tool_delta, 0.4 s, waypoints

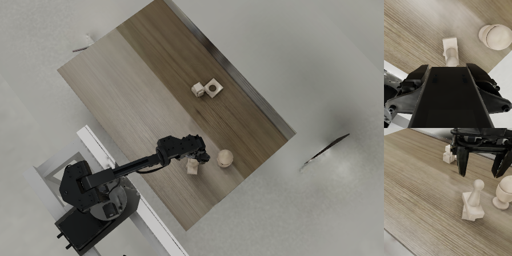R -5 1263 234, 0 100 1, 97 0 -22, 50. Camera 1396, 0 97 24, 100 0 0

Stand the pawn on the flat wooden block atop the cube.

R503452490499501485501
